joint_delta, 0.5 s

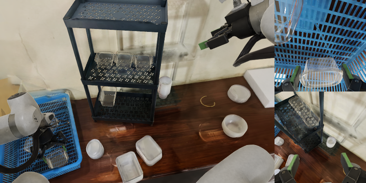R joints 21 -55 -31 -140 7 122 -46, 414 -347 525, 53 47 -70, 65 -76 -1, 90. L joints 53 8 -47 -155 -2 140 -17, 304 303 44, -34 -17 -92, 45 -89 0, 87. Camera -117 -2 925, 64 -12 -76, -18 -98 0

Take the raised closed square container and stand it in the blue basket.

R522509481508490501488501 L501500500500500500500488
